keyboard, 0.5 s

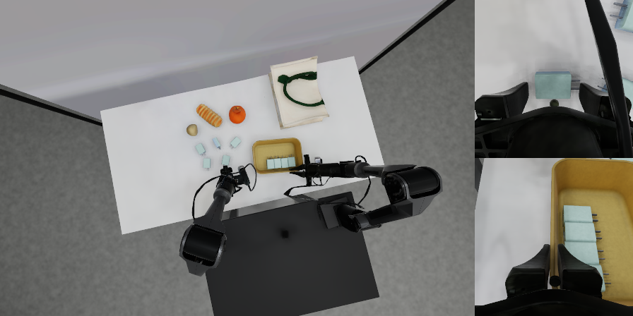R 258 832 -10, -79 61 -4, -9 -5 99, 8. L -49 866 -56, -5 100 0, -20 -1 98, 71. Camera 895, -1 100 6, 100 1 0

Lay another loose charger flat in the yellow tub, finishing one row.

R> x6 L> x29
